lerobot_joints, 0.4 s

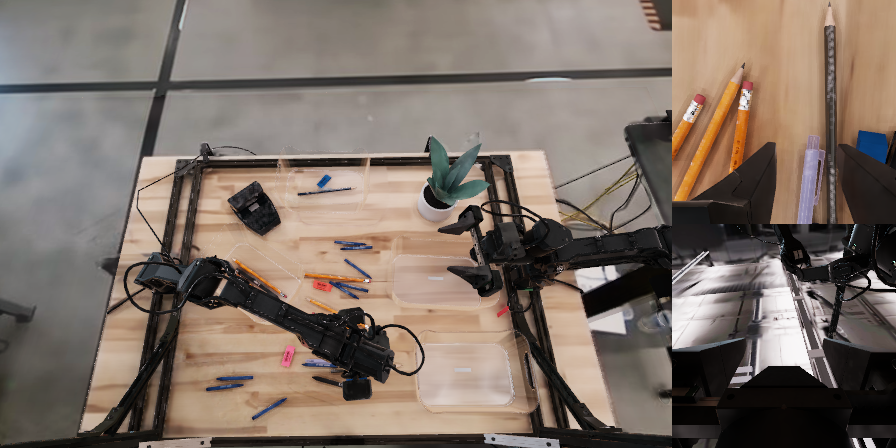R joints 0 21 1 36 -4 5, -13 -205 273, -7 96 29, -99 -9 6, 80. L joints -24 139 119 -55 -8 -25, -191 -38 63, 2 -31 -95, -100 -6 0, 29. Camera -307 7 1033, 42 1 -91, -1 -100 -2
{"right_j1.pos": 0.2, "right_j2.pos": 20.7, "right_j3.pos": 1.0, "right_j4.pos": 35.5, "right_j5.pos": -3.5, "right_j6.pos": 5.2, "right_grip.pos": 100, "left_j1.pos": -23.5, "left_j2.pos": 138.9, "left_j3.pos": 118.6, "left_j4.pos": -54.8, "left_j5.pos": -7.8, "left_j6.pos": -25.4, "left_grip.pos": 36}

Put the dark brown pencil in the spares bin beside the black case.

{"right_j1.pos": 0.2, "right_j2.pos": 20.7, "right_j3.pos": 1.0, "right_j4.pos": 35.5, "right_j5.pos": -3.5, "right_j6.pos": 5.2, "right_grip.pos": 100, "left_j1.pos": -25.3, "left_j2.pos": 146.1, "left_j3.pos": 126.3, "left_j4.pos": -53.6, "left_j5.pos": -8.7, "left_j6.pos": -28.0, "left_grip.pos": 36}
